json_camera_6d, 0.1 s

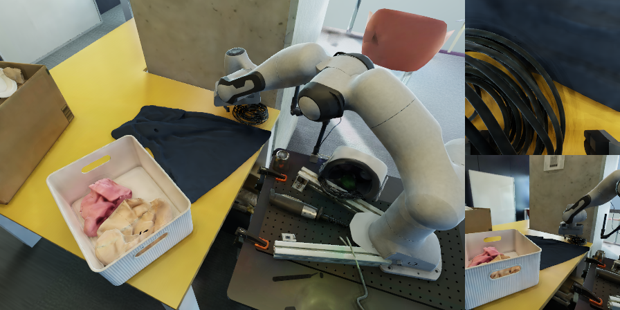R 21 -205 1240, 4 61 79, -100 8 -1, 69. Camera 841, 0 -65 -76
{"arm": {"position": [0.021, -0.205, 1.240], "rotation": [0.067, 0.789, -0.610, -0.997, 0.076, -0.011], "gripper": 0.069}}

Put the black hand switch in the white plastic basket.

{"arm": {"position": [0.026, -0.208, 1.234], "rotation": [0.067, 0.792, -0.606, -0.996, 0.089, 0.005], "gripper": 0.069}}
